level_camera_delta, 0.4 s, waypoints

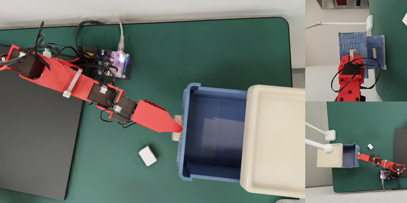R 14 320 -20, 91 8 -41, -6 100 6, 8. Camera 432, -5 100 4, 100 5 0

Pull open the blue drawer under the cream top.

R477503502500504499492
